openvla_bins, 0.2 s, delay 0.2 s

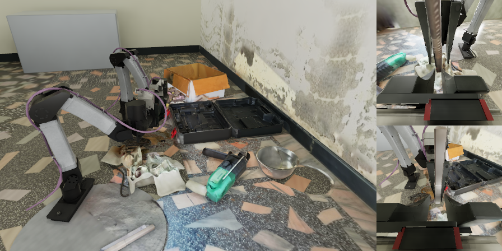R -157 -42 1111, 13 -47 87, 99 6 -11, 40. L -152 -21 1142, -14 48 -87, -99 -7 12, 16. Camera 729, 0 -88 -48

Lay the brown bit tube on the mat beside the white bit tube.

128 129 128 128 128 128 118 128 128 128 128 128 128 0
